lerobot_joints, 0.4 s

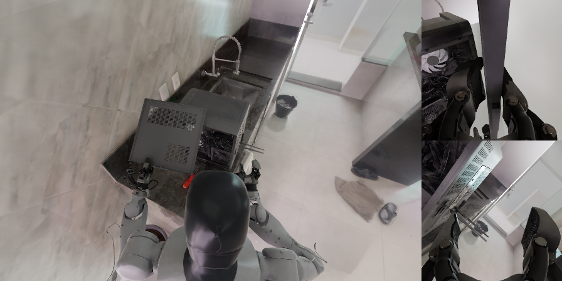R joints -72 -45 55 -140 -118 22 46, 445 -161 289, 96 10 26, -11 -73 68, 81. L joints 104 -71 -108 -121 -35 -22 -17, 415 344 291, 80 -17 57, -56 9 82, 15. Camera -68 -1 1101, 62 4 -79, 8 -100 1
{"right_j1.pos": -72.4, "right_j2.pos": -45.2, "right_j3.pos": 55.3, "right_j4.pos": -139.5, "right_j5.pos": -117.5, "right_j6.pos": 22.4, "right_j7.pos": 45.9, "right_grip.pos": 67, "left_j1.pos": 103.5, "left_j2.pos": -70.7, "left_j3.pos": -108.3, "left_j4.pos": -120.5, "left_j5.pos": -34.7, "left_j6.pos": -22.3, "left_j7.pos": -16.9, "left_grip.pos": 12}

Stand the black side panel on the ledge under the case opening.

{"right_j1.pos": -68.7, "right_j2.pos": -46.9, "right_j3.pos": 50.4, "right_j4.pos": -139.8, "right_j5.pos": -129.5, "right_j6.pos": 16.2, "right_j7.pos": 50.2, "right_grip.pos": 62, "left_j1.pos": 93.9, "left_j2.pos": -73.3, "left_j3.pos": -100.0, "left_j4.pos": -126.3, "left_j5.pos": -23.1, "left_j6.pos": -12.4, "left_j7.pos": -4.5, "left_grip.pos": 0}
